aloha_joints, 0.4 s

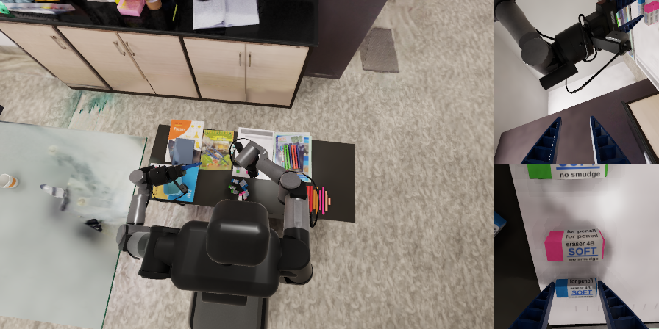R joints -74 -19 76 -54 -66 80 -123, 419 -83 20, 0 -18 -98, 100 -2 0, 46. L joints -4 41 4 -79 136 77 -56, 368 208 219, 37 -93 1, 36 13 -92, 29. Camera 63 -47 1266, 30 2 -95, 10 -100 1
[-0.069, 0.713, 0.064, -1.380, 2.367, 1.343, -0.975, 0.29, -1.297, -0.339, 1.323, -0.949, -1.160, 1.401, -2.155, 0.46]

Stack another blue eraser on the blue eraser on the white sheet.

[-0.069, 0.713, 0.064, -1.380, 2.367, 1.343, -0.975, 0.29, -1.317, -0.375, 1.305, -1.023, -1.183, 1.442, -2.146, 0.54]
